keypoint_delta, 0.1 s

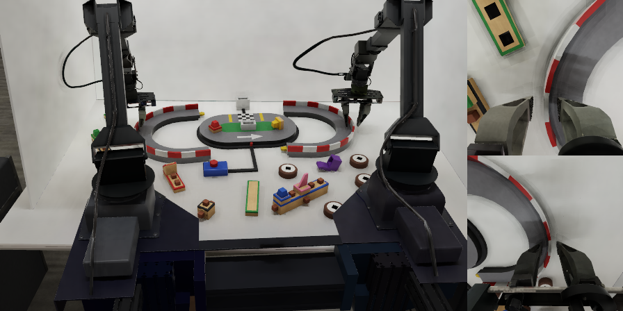R 378 668 1229, 1 100 2, 100 -1 -5, 28. L -304 669 1180, 0 100 1, 98 0 19, 28. Camera 713, 0 55 84, 100 0 0

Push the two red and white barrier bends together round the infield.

R499509498505500495496500496 L500507499497501496506501497
